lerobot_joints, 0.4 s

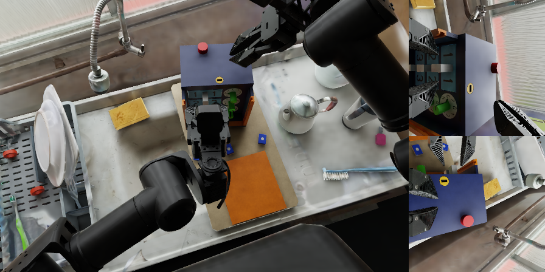R joints -44 -38 29 -101 8 57 79, 546 -183 262, 23 53 -81, 93 -37 2, 15. L joints -35 20 -71 -109 62 22 68, 477 -90 182, 86 -21 -47, -23 -97 0, 44. Camera 151 12 874, 33 -10 -94, -29 -96 0
{"right_j1.pos": -44.2, "right_j2.pos": -37.9, "right_j3.pos": 29.4, "right_j4.pos": -100.6, "right_j5.pos": 7.7, "right_j6.pos": 57.2, "right_j7.pos": 78.5, "right_grip.pos": 16, "left_j1.pos": -35.2, "left_j2.pos": 19.8, "left_j3.pos": -70.6, "left_j4.pos": -108.5, "left_j5.pos": 61.7, "left_j6.pos": 21.9, "left_j7.pos": 68.0, "left_grip.pos": 46}

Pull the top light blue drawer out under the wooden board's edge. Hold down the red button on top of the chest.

{"right_j1.pos": -68.2, "right_j2.pos": -22.6, "right_j3.pos": 45.9, "right_j4.pos": -60.1, "right_j5.pos": 10.2, "right_j6.pos": 30.5, "right_j7.pos": 86.9, "right_grip.pos": 0, "left_j1.pos": -36.7, "left_j2.pos": 18.2, "left_j3.pos": -69.8, "left_j4.pos": -104.6, "left_j5.pos": 61.9, "left_j6.pos": 21.9, "left_j7.pos": 65.6, "left_grip.pos": 0}
